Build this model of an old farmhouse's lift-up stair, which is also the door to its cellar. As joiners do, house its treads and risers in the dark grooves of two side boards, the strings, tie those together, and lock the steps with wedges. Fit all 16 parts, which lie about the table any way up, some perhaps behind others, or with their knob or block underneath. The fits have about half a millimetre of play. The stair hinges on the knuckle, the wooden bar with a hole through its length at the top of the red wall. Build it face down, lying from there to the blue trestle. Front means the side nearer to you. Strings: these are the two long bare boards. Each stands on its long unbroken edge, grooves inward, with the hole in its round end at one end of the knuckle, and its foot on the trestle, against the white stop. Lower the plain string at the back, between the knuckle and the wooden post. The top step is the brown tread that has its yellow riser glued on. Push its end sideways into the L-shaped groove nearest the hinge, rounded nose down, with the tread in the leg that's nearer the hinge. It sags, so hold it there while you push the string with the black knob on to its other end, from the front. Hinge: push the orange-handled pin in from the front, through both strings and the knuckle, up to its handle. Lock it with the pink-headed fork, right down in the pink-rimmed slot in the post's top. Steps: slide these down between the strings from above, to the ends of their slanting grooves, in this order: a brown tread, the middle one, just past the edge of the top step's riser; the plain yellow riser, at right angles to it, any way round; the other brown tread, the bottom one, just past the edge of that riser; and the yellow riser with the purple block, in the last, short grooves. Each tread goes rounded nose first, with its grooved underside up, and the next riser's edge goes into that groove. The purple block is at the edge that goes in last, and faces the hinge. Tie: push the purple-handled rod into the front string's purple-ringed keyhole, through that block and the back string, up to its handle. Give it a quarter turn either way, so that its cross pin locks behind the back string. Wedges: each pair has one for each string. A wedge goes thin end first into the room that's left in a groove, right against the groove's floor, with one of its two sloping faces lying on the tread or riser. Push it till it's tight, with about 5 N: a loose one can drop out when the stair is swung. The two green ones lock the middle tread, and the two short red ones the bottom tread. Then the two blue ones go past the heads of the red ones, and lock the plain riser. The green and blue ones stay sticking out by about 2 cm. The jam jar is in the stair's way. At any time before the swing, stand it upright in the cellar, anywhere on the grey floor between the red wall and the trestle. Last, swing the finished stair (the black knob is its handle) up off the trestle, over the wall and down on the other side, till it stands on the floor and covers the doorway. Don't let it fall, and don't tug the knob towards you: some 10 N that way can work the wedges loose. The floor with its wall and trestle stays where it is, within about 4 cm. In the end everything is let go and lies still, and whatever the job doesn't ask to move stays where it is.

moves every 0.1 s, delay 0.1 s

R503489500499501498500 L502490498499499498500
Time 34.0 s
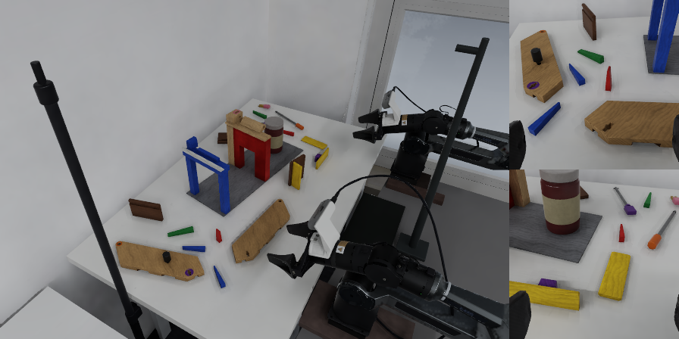C539 R586666503413533537538495592088 L516669381417531547550500587088

R505478501498503497500 L503479496497499497500
R509462501497504496500 L506464494496498495500
R511450502497505495500 L507454493495498495500
R515443501495507494500 L510448489494497493500
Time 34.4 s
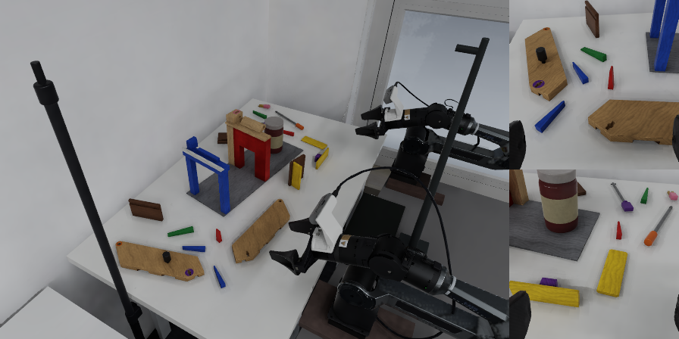C539 R588661502416538538539496592088 L517663379418535545548501588088

R519441502495509492500 L514446488494497491500
R521444501496509492500 L516449487493497491500
R522449500495508492500 L516454486494497491500
R520457499495508493500 L515462487495497492500
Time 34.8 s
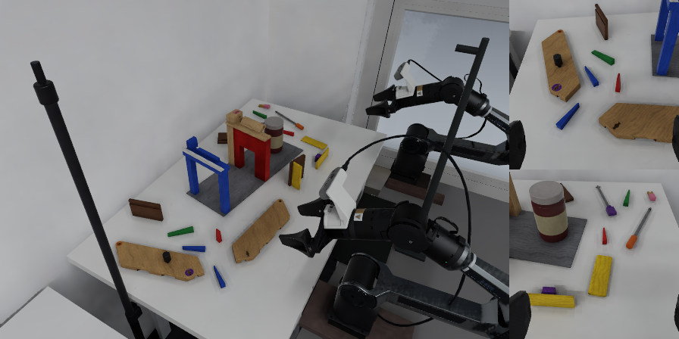C539 R595641501423547542547499588088 L522644374420545538545503589088

R519463500496508494500 L514468488495497492500
R512476501498505495500 L509480493497498494500
R506487502499503497500 L504490497498499496500
R502494503 L500496500
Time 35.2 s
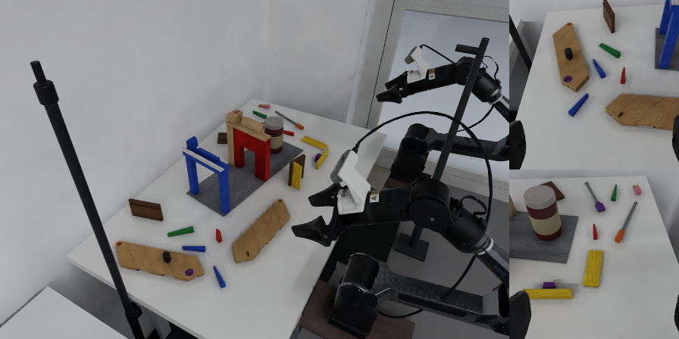C539 R599632500427552544552500586088 L526637371421551535543505590088

R500495504 L499496501
R500494504 L499496501
R499494504 L499496502
R500494504 L499496502
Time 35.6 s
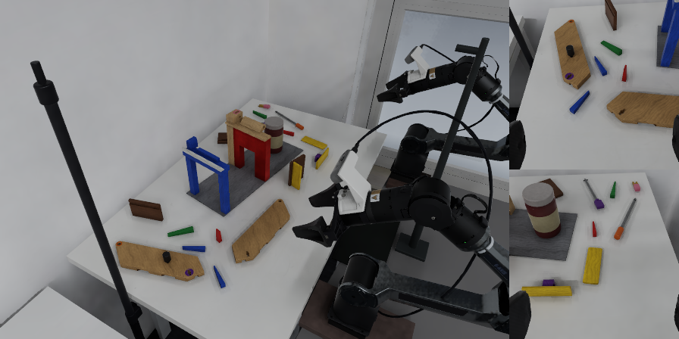C539 R599633500427553544552500585088 L526637370421551534542505591088

R500494504 L499496502
R500494504 L499496502
R499494504 L499496502
R499494503 L499496502
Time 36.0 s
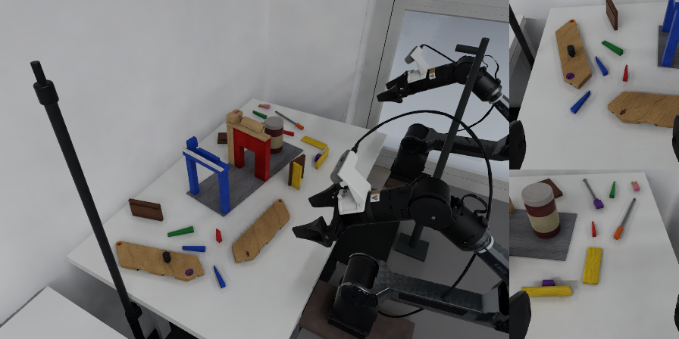C539 R599633501428553545553500585088 L526637370421551534542505591088

R499494503 L499496502
R499494503 L499496502
R499494503 L499496502
R499494503 L499496502
R499494503 L499496502
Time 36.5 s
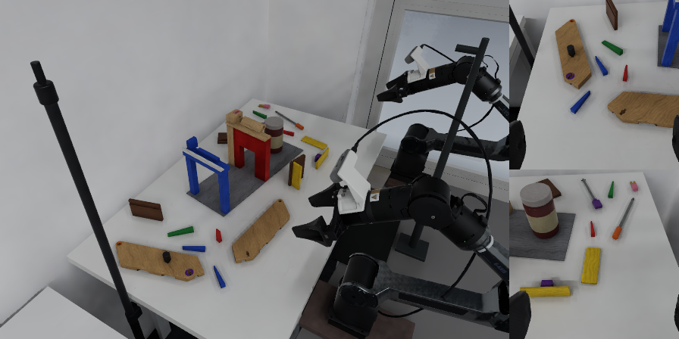C539 R600633501428553545553500585088 L526636370421552534542505591088

R499494503 L500498501
R499494503
R499494503
R493483505500500499500 L495489505501501498500
R487473507499499498500 L490478508501502497500
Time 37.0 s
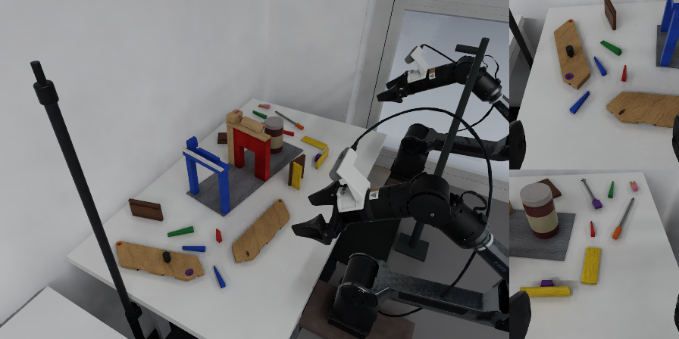C539 R599632501428553545553500585088 L526636371422552534543505590088

R478462510498498498500 L483467515502502496500
R472456511497497498500 L478462518502502496500
R463454512496497498500 L473460525501502496500
R457454513496497497500 L470459530501502495500
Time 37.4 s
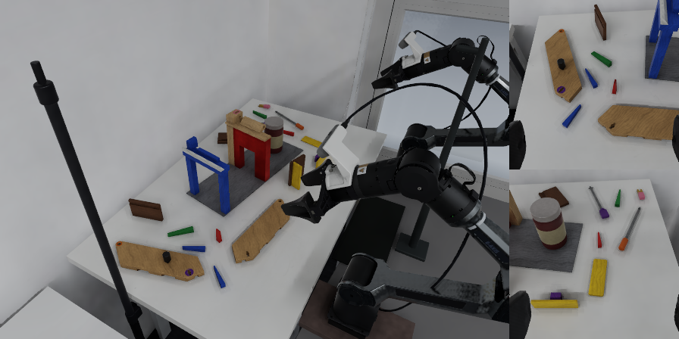C539 R593622503428556541551503586088 L521625376426555537546502589088

R453459511497497497500 L470464533501502495500
R452464507497497498500 L472468536501503496500
R465474505 L481479526
R479482507 L488486515501500499500
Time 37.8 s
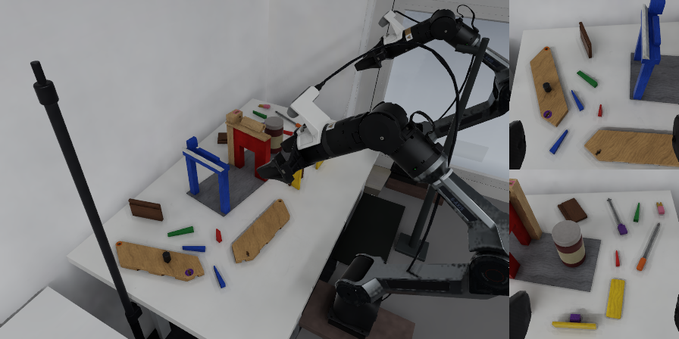C539 R576609505428561533546506588088 L509613389431560541551499586088

R489488505501501500500 L495491506
R492489504 L497492502
R493489504 L499492502
R493488503501500500500 L499493502
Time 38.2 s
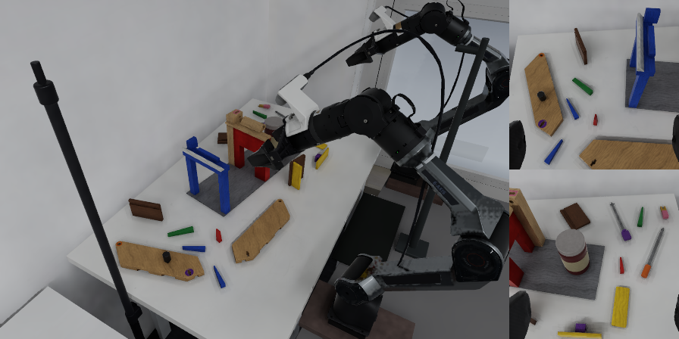C539 R572608506429562533547507588088 L507611392432561541551499586088

R494488504 L499492501
R496489503 L499493499501499501500
R499491503 L501493497
R501492503 L502495495
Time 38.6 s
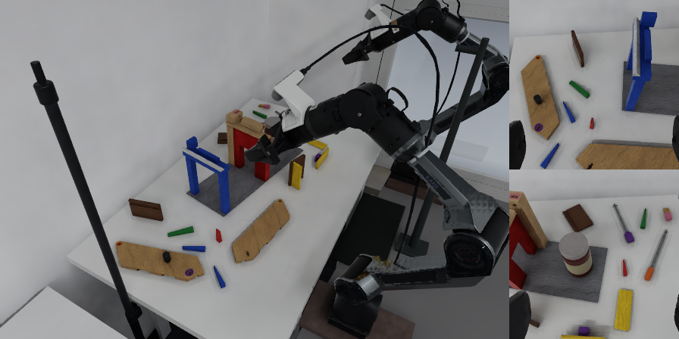C539 R570607506429563532546507588088 L506610394432561541551498586088

R502492503 L503495494
R502492502 L504495494
R502492502 L504495493
R502492502 L504495493
R503492503 L503495494
R503492503 L503495494
R502493502 L503495494
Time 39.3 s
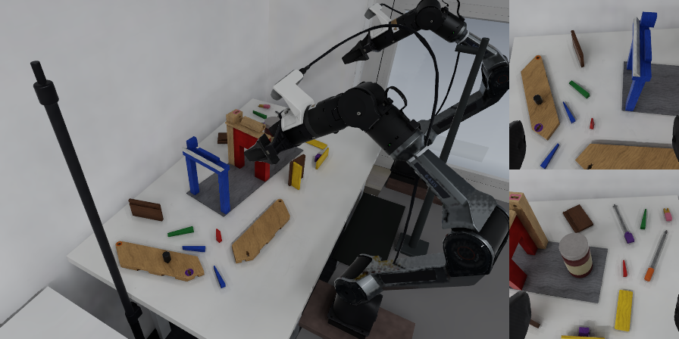C539 R570606506429562532546507588088 L506610394433561541551498586088

R502494502 L503495494
R502495502 L503495494
R502495503 L503497494
R502495502 L503497495
R502495502 L502497495
R502495502 L502497495
R502495503 L502497495
R502495502 L502497495
R502495502 L502498495
R502495502 L502497495
R502495502 L502497496
R502495502 L502497496
R502495502 L502498496
R502495503 L502497495
R502495503 L502497495
R502495502 L502497495
R502495502 L502497495
R502495502 L502497495
R502495503 L502497496
R502495502 L502497497
R502495502 L502497497
R502495502 L502497496
R502495503 L502497496
R502495502 L502497497
R502495502 L502497497
R502495502 L502497496
R502495503 L502497496
R502495503 L502497496
R502495502 L502497496
R502495502 L502497496
R491501505501501499500 L504505502499504499500
R481506509499502497500 L507513508498508497500
R471512511498503496500 L510521516497512495500
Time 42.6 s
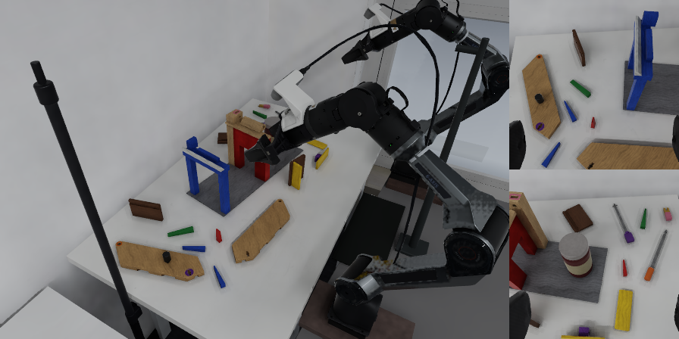C539 R568608507431565532547507588088 L506611394434562542552498585088

R465514512498504496500 L511527520497515493500
R471510509498504498500 L509524518498513494500
R472511509499504498500 L508523520499514494500
R471513508499503498500 L508524523500514494500
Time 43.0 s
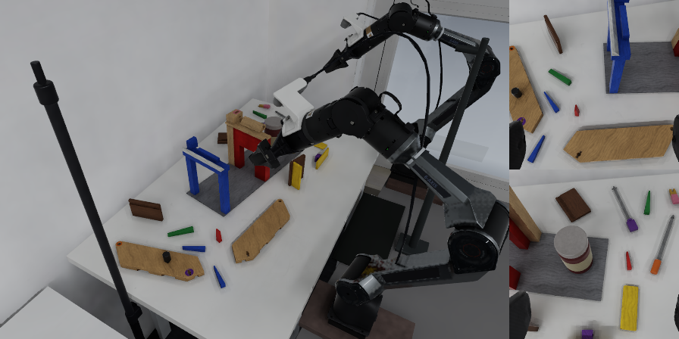C539 R557616509438572531551508586088 L510616398443567548563498578088

R470512508500503498500 L509524524501515494500
R470515507500503498500 L509524525503516494500
R471517506500504497500 L509523526505516494500
R472517506500504498500 L509521526507515494500
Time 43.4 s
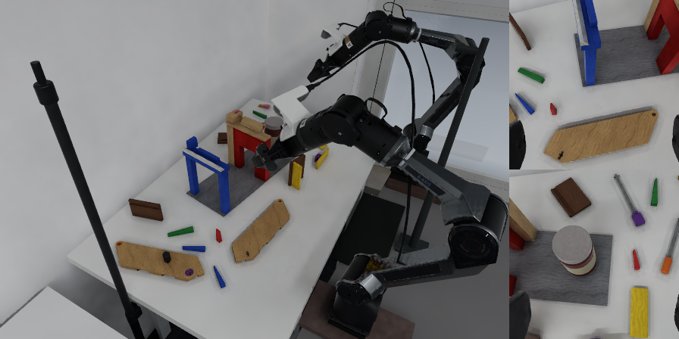C539 R547625511444577530554508584088 L512623403454570556574495567088

R474517505501503498500 L508518526509514494500
R475517504501503498500 L508514526511514495500
R478515504501502498500 L507511524511513495500
R486505503 L507507519510509496500
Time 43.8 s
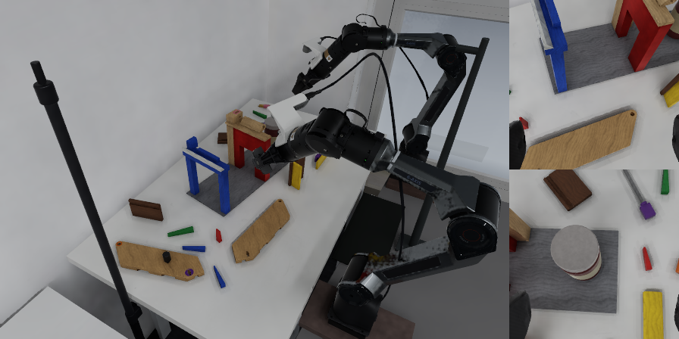C539 R537636512451582529558506581088 L513628409466567566583488555088

R490501503503501501500 L505504516510507496500
R493498502503501501500 L504502514510505496500
R493498502503501501500 L504502514510505496500
R495496503503501501500 L504502513509504496500
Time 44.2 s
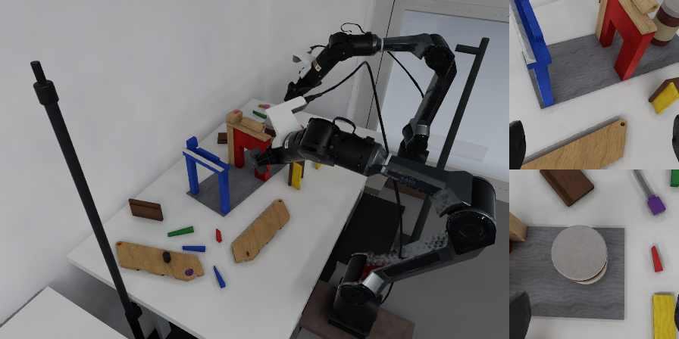C539 R532643512454584529560505580088 L513630412470562572586486548088

R497493503503501502500 L505501512508503496500
R498490503503501502500 L505501511508503496500
R499489503503501502500 L506501510508503495500
R499489503503500502500 L506501510508503495500
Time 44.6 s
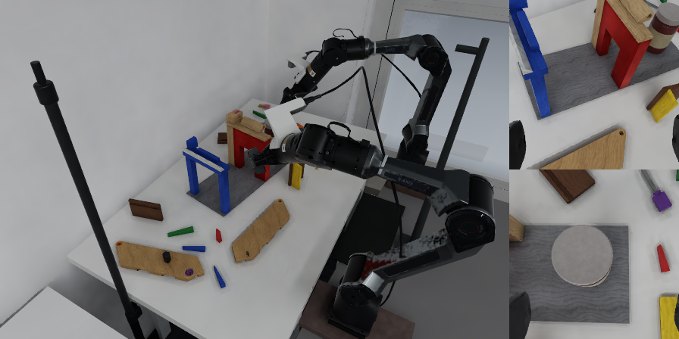C539 R529648511457585529561504579088 L512630414471559576588485546088

R500489503503500502500 L507501510507503495500
R500487503504500502500 L507500510507503495500
R502484503504500503500 L507500509506503494500
R503482503504500503500 L508500508506502494500
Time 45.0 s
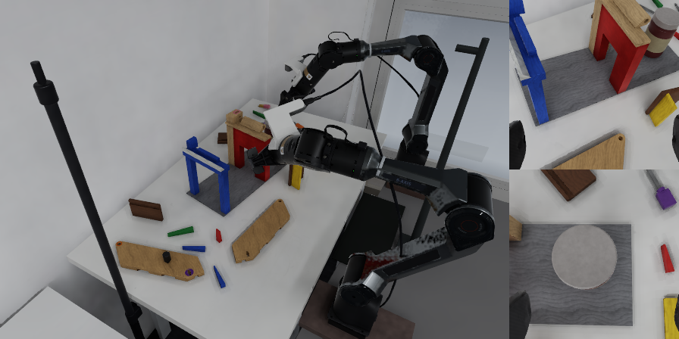C539 R528650511458586529561504579088 L511630415471557577588485544088

R505481503504500503500 L508500507506502494500
R505481503504500503500 L509500507505502494500
R505481503503500503500 L509500507505502494500
R505481504503500503500 L509499507505502494500
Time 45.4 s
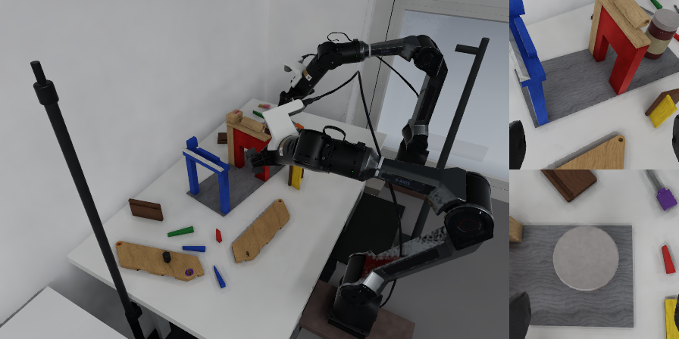C539 R527650511458586529561504579088 L511631415471557577588485544088

R506481504504500503500 L509499507505502494500
R505481503504500503500 L508499507505502494500
R505481503503500503500 L509499507505502494500
R506481503503500503500 L509500507505502494500
R506481503504499503500 L509499507505502494500
R506481503504499503500 L508499507505502494500
R506481503503499503500 L508499507505502494500
R506481503503500502500 L509499507505502494500
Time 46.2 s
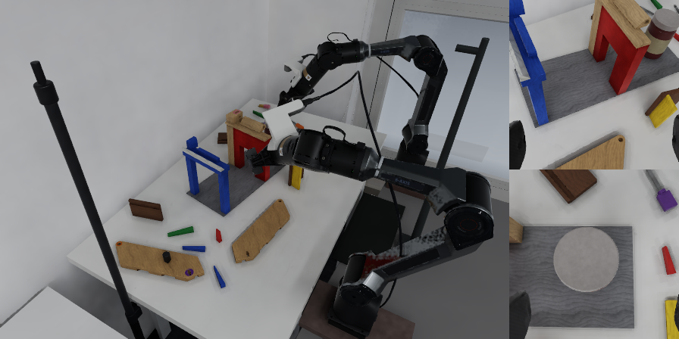C539 R527650511457586529561504579088 L511631415471557577588484544088

R506481503504499502500 L509499507505502494500
R506481502503499503500 L509499507505502494500
R507482503503500502500 L509499507505502494500
R507482503503500502500 L509499507505502494500
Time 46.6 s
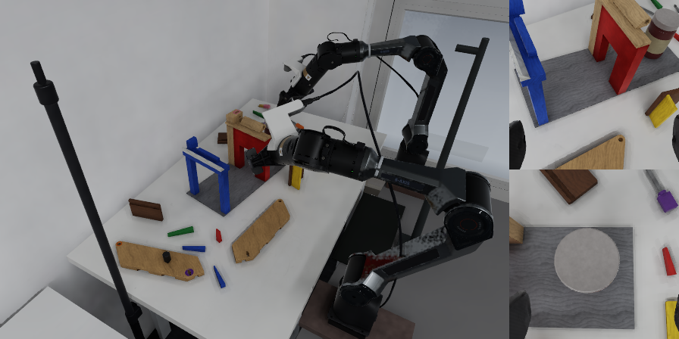C539 R527650511457586529561504579088 L511630415472556578588484544088

R507482502503500502500 L508500506505502495500
R507482502503500502500 L507501504503502496500
R507482502503500502500 L505501502502502497500
R507482503503500502500 L504500501
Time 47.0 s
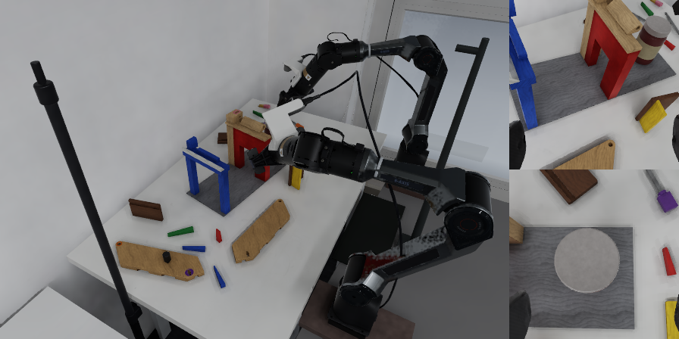C539 R527650511457586529561504579088 L512630417474554580588480543088

R507482503503500502500 L504500502
R507483503503500502500 L504501502
R507484503503500502500 L504501502
R507484503503500502500 L504501502
R507484503503500502500 L504500502
R507484503503500502500 L503501501
R507484503503500502500 L503500501
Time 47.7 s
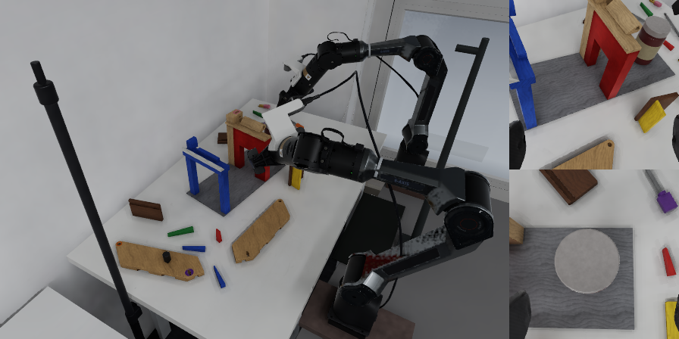C539 R527649512457585530561504579088 L512630417474554580588479543088

R506487502 L504500502
R504492501 L504501502
R502496500 L504501502
L503500501
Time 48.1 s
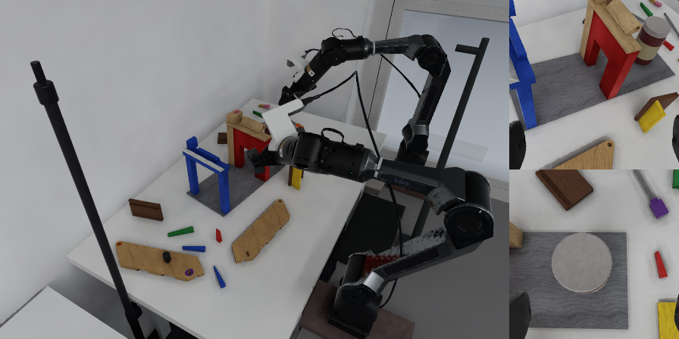C539 R529646512456584531561503579088 L512630417474554580588479543088

L503500501
L504500502
L504500502
L504500502
L503500501
L503501501
L504500502
R493513499500500498500 L498499505506501501500
R487524498499501497500 L493498507510501502500
R483530498499502496500 L489497507513501503500
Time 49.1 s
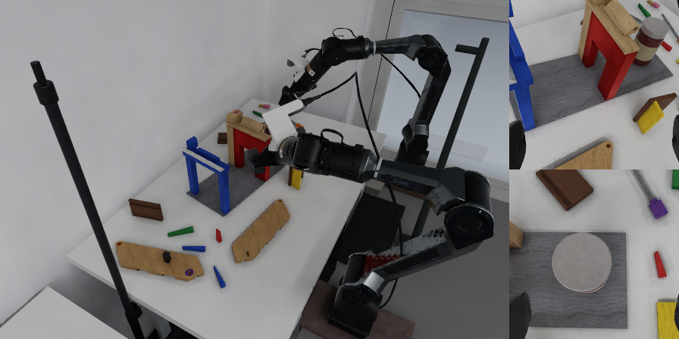C539 R528647512457584532561502579088 L512631417474551582588478541088

R483532498498502496500 L486495505513499504500
R485527498499501497500 L486494503512498505500
R488522498 L488493502511498504500
R490517498499501499500 L491494501509499504500
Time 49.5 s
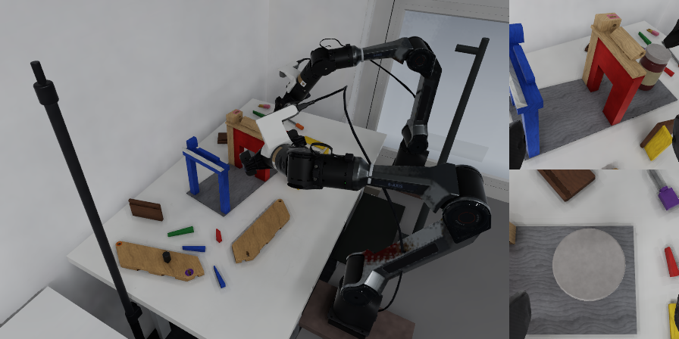C539 R524656511461587531563500578088 L506630419469539587588478542088

R493513499 L496495502507500502500
R495509500 L497495501506501502500
R497506500 L498496501506500501500
R497504500 L498496501506500501500
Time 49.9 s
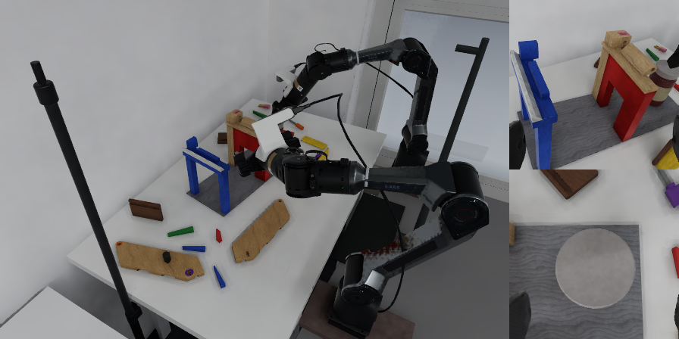C539 R523658511462587531563500578088 L502629418465534587588479543088

R498504500 L498495501506500501500
R498504500 L498495501506500502500
R498504500 L501495502505502501500
R498504500 L504496503504503500500
